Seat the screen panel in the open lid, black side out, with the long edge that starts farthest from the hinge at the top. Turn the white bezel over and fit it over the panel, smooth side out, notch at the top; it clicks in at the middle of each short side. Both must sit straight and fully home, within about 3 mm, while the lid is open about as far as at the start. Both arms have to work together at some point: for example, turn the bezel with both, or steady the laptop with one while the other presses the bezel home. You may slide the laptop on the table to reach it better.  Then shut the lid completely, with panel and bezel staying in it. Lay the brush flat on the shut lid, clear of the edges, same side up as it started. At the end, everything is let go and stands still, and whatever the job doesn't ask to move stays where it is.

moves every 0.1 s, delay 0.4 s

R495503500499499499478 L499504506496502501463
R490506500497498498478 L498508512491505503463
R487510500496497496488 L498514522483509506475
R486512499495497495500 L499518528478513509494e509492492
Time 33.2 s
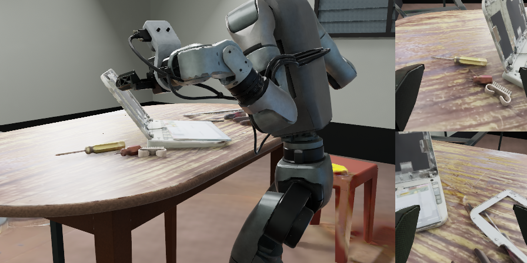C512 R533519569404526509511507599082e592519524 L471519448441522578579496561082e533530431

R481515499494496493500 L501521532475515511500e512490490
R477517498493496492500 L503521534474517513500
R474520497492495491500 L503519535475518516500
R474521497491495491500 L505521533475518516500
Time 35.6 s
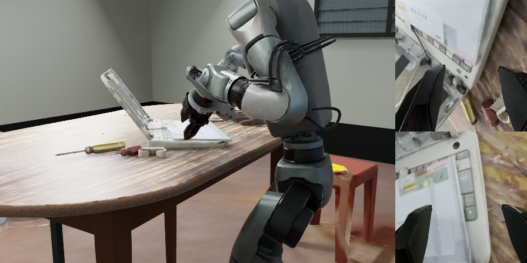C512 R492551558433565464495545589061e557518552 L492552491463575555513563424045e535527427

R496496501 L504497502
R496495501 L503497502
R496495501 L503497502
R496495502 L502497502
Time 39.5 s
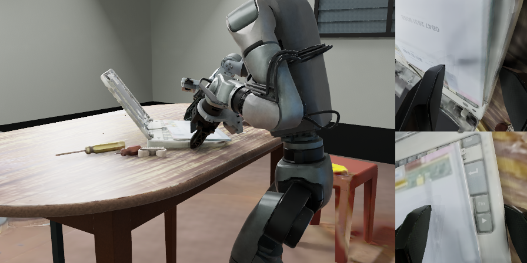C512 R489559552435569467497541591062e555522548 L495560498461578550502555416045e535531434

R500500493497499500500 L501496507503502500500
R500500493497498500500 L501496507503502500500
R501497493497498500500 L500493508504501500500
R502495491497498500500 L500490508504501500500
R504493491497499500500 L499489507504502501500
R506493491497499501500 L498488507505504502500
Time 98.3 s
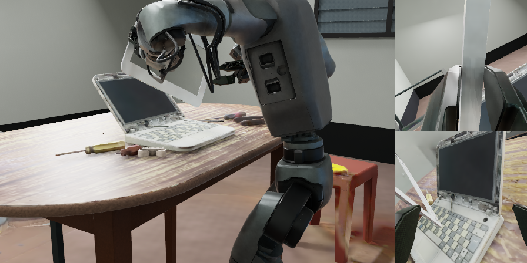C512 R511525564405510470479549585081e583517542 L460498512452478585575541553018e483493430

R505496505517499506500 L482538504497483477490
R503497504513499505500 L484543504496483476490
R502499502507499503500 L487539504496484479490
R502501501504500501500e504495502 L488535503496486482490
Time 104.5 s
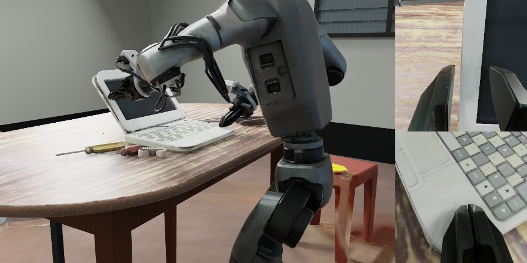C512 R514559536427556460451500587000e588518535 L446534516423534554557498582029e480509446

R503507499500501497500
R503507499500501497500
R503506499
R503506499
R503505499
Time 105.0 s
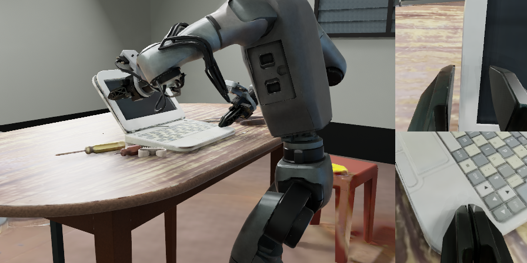C512 R514559536427556460451499587000e588518535 L446534516423534554557498582029e480509446

R502505499
R502505499
R502505499
R503506499
R503506499
R503505499
R503506499 L500500500500500500472
R503506499 L500500500500500500472
R502505499 L500500500500500500484
R503506499
R503506499
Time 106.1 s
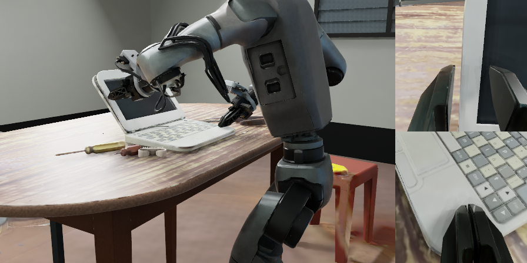C512 R514559536427556460451499587000e588518535 L446534516423534554557498582017e480509446

R503505499
R503506499 L498502501
R503506499 L497503502
R502505499 L495505503
R503506499 L496506505
R503505499 L496506504500500499500
R503505499 L496505504
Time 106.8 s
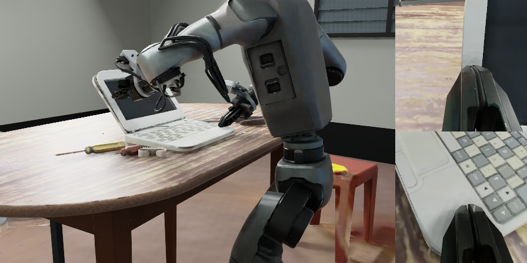C512 R514559536427556460451499587000e588518535 L445534516423534554556498583000e480509446

R502505499 L496506504
R502505499 L496506504
R502505499 L498504503
R503505500 L499504502
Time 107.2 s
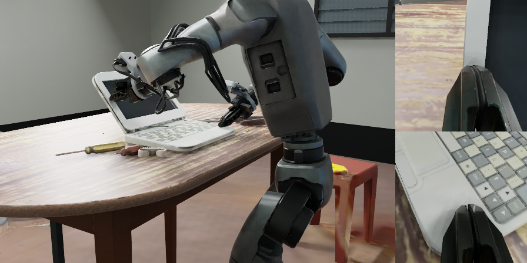C512 R514559536427556460451499587000e588518535 L444536517423534553556498583000e480510447

R503505500 L505500498
R503505500 L509496495
R503505500 L516490495498501499500
R503505500 L521487497499502499500
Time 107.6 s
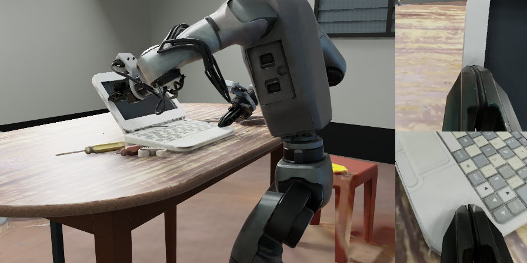C512 R513559536427556460451499587000e588519535 L443536518423534554556497583000e480510447

R503504500 L525489511499506499500
R502504500 L526493523500509499500
R502505500 L532498542500513499500
R503505500 L538502552499516499500
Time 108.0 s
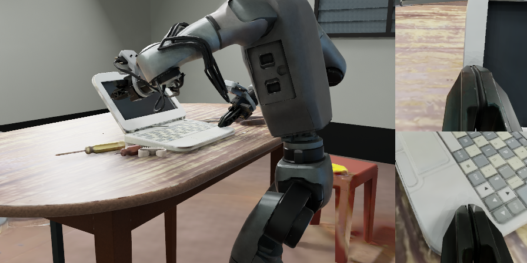C512 R513559536427556460451498587000e588519534 L445534516423534553556499583000e480509447

R503505500 L541504559497518499500e505514544
R503504500 L540505560497518500500e509513545
R503505500 L537502559498518501500
R503505500 L533500557498517502500
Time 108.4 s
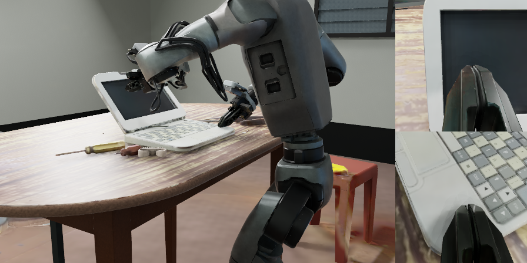C512 R513559536427556460451498587000e588519535 L455530526430534563566497575000e479509452

R503505500 L528501548498514501500
R503505500 L526505540498512501500
R503505500 L516506528498509501500
R503505500 L512505523499507501500
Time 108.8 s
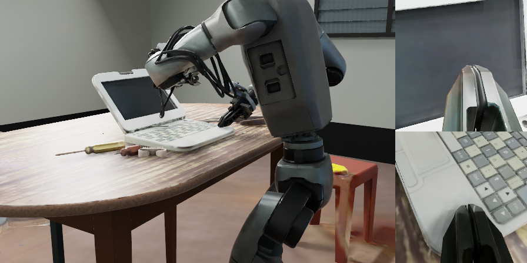C512 R513559536427556460451498587000e588519534 L472530550448536578583497556000e482512469

R503505500 L505506517499505501500e509503512
R503505500 L501508514499503501500e509504510
R503504500 L495508510
R503505500 L493509508
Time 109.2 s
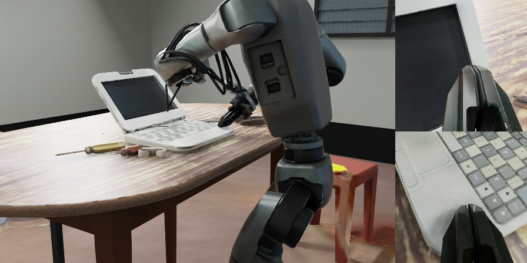C512 R513559536427556460451498587000e588519534 L479530560457537582588497547000e485511478

R503504500 L494508506
R503505500 L496506506
R503505500 L497505505
R503504500 L499505505
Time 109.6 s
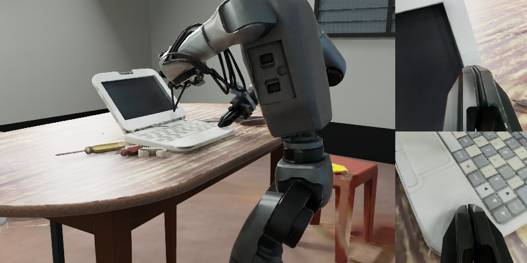C512 R513559536427556460451498587000e588519534 L478533564459538583590498545000e488512481

R503505500 L500505505
R503505500 L501505505
R503505500 L501504505
R503505500 L501504504
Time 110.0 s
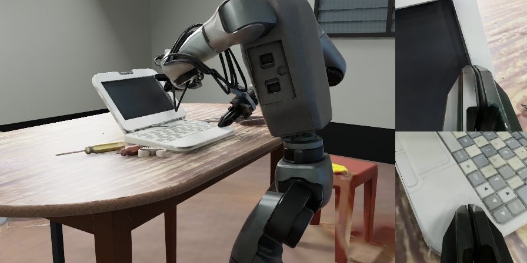C512 R513559536427556460451498587000e588519534 L475535566459538583589498545000e488512482

R503505501 L502503504
R504506501499501497500 L503503503
R505506501499501496500 L503503502
R505506502499501496500 L503503502
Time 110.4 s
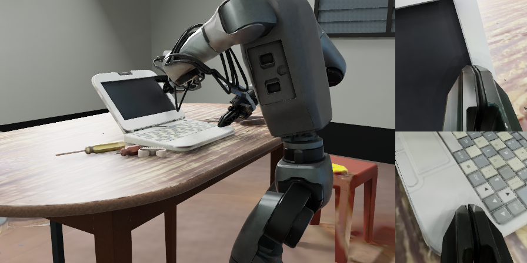C512 R513558536427555460450498587000e588519534 L474536566459538583589497545000e489512483

R505507502499501496500 L503502502
R505507502499502496500 L503502502
R505507502500502497500 L503502502
R505506501500501497500 L503502502
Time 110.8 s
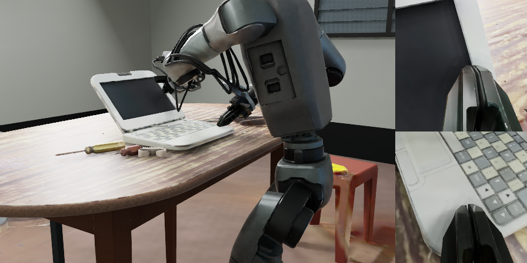C512 R513558535427554459450498587000e588519534 L474536567459537583589497545000e489512483

R505507502500501496500 L503502502
R505507502499501496500 L503502502
R505507502499502496500 L503502502
R505507502500502496500 L503502502
R505506502500501497500 L503502502
R505507502500502496500 L503502502
R505507502499502496540 L507499500
R505507502499502496540 L510495497
R505507503500502497540 L515491494
R504505503500502498540 L519488493
R504495506500502498539 L522486492
R505486509500502498525 L522486490
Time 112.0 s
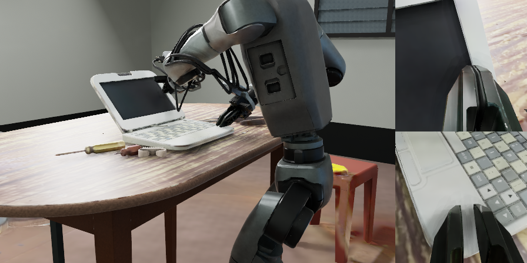C512 R513558535428555458450499586029e588519535 L475536567459537583589498545000e489512483

R506477513499502500509 L515493483499504499500
R502469513498501505500 L508500476498505499500
R497461517496502512500 L500510463496508498500
R495459522495503516500 L501515456495510497500
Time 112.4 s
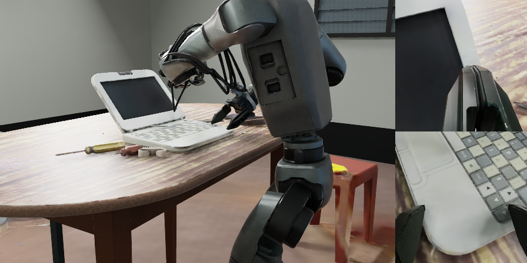C512 R514558536428557460451499587076e588518535 L479531564459537583590499544000e487512480

R495453529494505521500 L500518450494512496500e490504446
R496448536493507523500 L504517450494513496500e495501446
R497444540492508525500 L502513449493513497500
R498443541492508526500 L501509449493513498500
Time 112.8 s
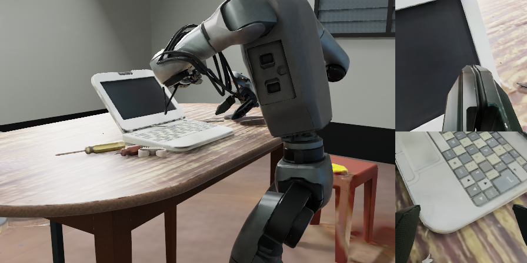C512 R516551542425555462455501589081e590515536 L478532553462540583591501541000e483512471

R498446538493507525500 L503510447492513497500
R499450535494507522500 L504512446491512496500
R500460527496505518500 L505510444491511495500
R501468520498504514500 L504509444490511496500e519474458
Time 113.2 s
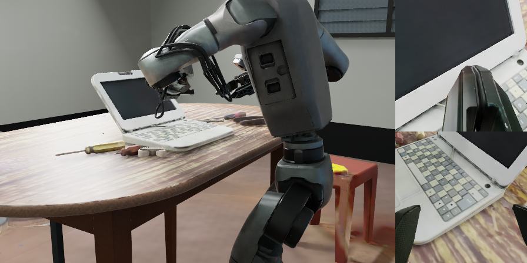C512 R516537554412533465464502593081e590516536 L475539533474550583595501530000e480510451

R501479511499502509500 L504507441489510496500e523469461
R500485505501500506500 L503505439488510497500
R499489501502499504500 L502503437488509498500
R499490501502499504500 L504503439488509497500
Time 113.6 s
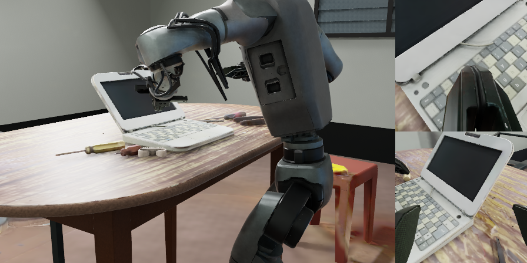C512 R516523566405510472472503596081e587517539 L474543509487562577598499518000e484499432

R499490500502499504500 L506503446489508497500
R499490500502499504500 L506504451490506497500
R500492500502499503500 L505505463492503497500
R500495500 L504505471494502498500
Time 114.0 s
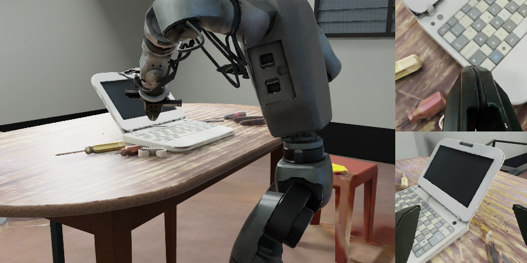C512 R516522567404508473473503596081e586517539 L473544487495574568600499508000e492486422

R500497500 L504506483496501498500
L502506488497500498500
L502506493498499498500
L502506493498499498500
